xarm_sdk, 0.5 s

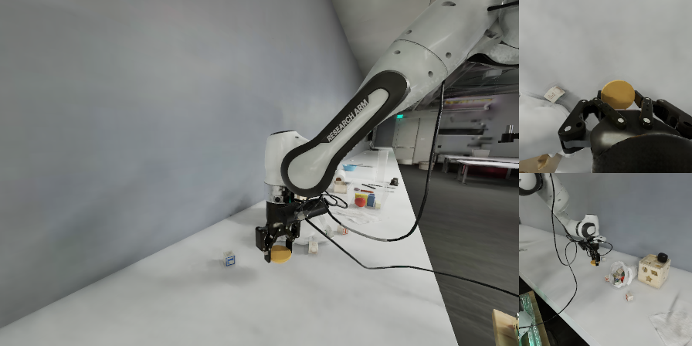R 542 158 57, -1 -1 -100, 16 99 -1, 72. Camera 222 522 391, 73 -65 -19, -66 -75 2
arm.set_servo_cartesian([541.7, 157.8, 57.3, -179.5, -0.3, 170.9])
arm.set_gripper_position(704)

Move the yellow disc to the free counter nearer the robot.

arm.set_servo_cartesian([484.1, 162.3, 52.7, -180.0, 0.0, 193.3])
arm.set_gripper_position(306)
